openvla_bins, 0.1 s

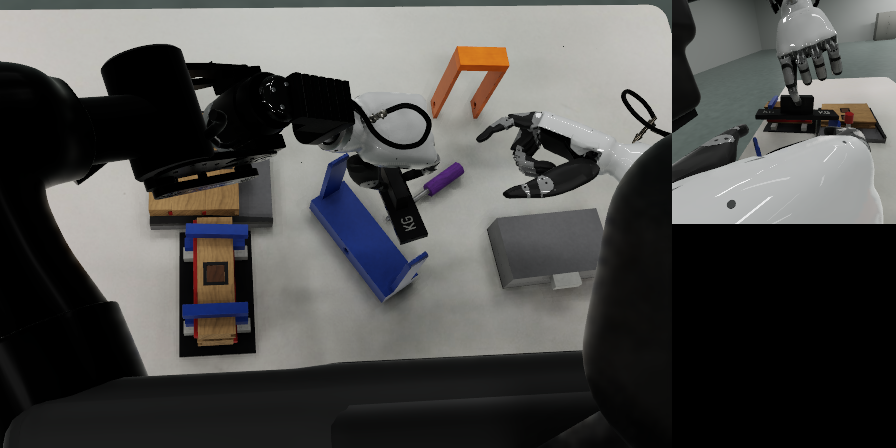R 187 -66 800, -95 26 -17, -32 -84 44, 70, tips -35 99 226, -26 184 201, -40 120 159, -60 125 150, -80 130 142. L 69 -48 799, 12 55 83, 95 -31 7, 16, tips 36 128 221, 32 161 207, 41 123 159, 61 128 151, 82 134 144. Camera 879, 14 -40 -91

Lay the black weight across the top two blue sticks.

128 128 128 128 128 128 201 128 128 128 128 128 128 128 128 128 128 128 128 128 128 128 128 128 128 128 128 128 0 128 128 128 128 128 128 128 128 128 128 128 128 128 128 128
